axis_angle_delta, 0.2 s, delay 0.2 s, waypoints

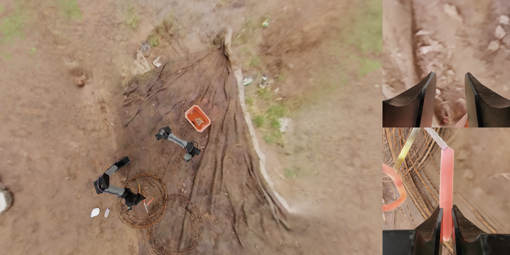R 485 -276 148, 73 -5 -68, -62 -48 -62, 8. L 410 482 253, 30 -15 -94, -87 -46 -20, 30. Camera 384 466 1497, -16 12 -98, 61 79 0

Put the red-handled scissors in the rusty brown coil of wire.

right position: -1.0 -3.5 -10.8; rotation: 0.00 0.66 -0.75 10.6; gripper: 0.0
left position: -5.6 12.5 -0.8; rotation: -0.33 -0.05 0.94 23.0; gripper: 3.0
